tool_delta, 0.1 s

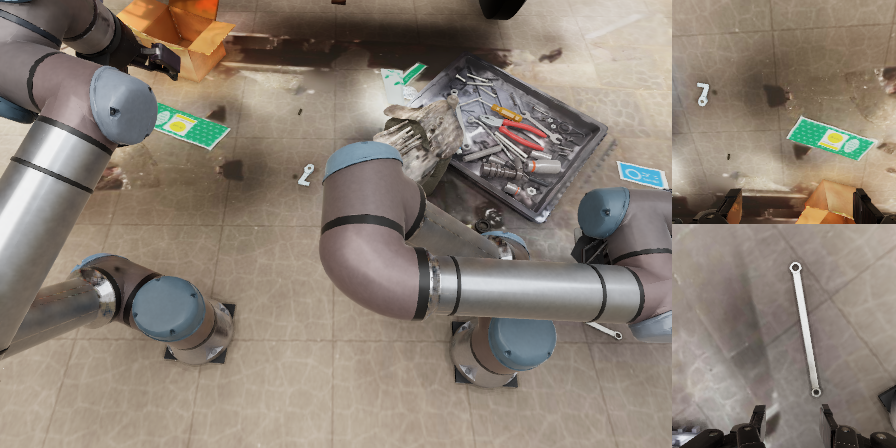R 538 762 294, 1 100 8, -63 7 -78, 47. L -337 516 577, 3 88 47, -100 0 7, 88. Camera 935, 1 89 46, 100 -1 0

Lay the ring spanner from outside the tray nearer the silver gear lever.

R541527544492504478493
